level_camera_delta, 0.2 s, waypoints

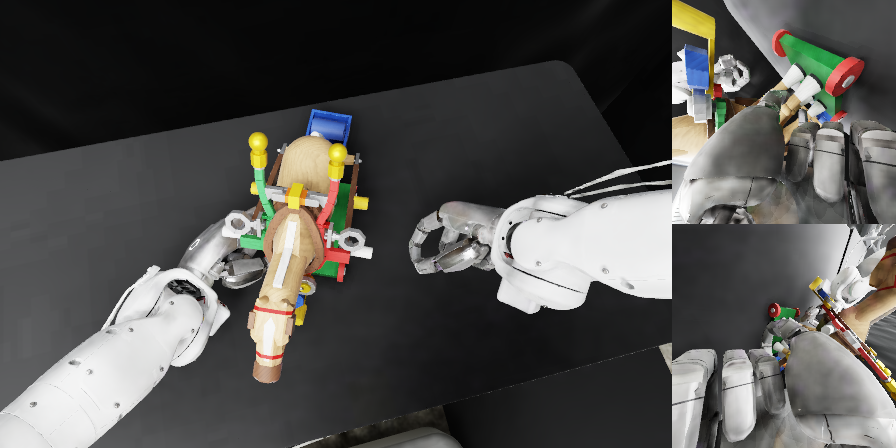R 112 618 163, -59 73 -34, -17 -53 -83, 0, tips -33 -97 186, -33 -100 187, -18 -80 94, 2 -81 88, 23 -81 82. L -78 655 211, 83 52 20, -27 6 96, 32, tips -41 80 195, -40 119 195, -17 77 97, 3 78 91, 24 78 85. Camera 727, 0 94 34, 100 0 0

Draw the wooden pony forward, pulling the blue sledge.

R500500500500500500500i500500500l500500500 L503501501500500500502t500500500i500500500l500500500
